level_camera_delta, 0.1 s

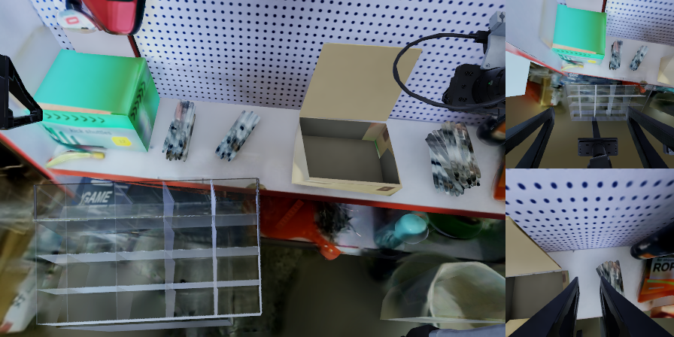R 372 365 373, 13 78 62, 98 -2 -18, 31. L -287 239 210, -2 89 45, 100 -1 6, 98. Camera 550, 1 86 52, 100 -2 0

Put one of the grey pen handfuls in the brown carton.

R530519470467495508530 L500500500
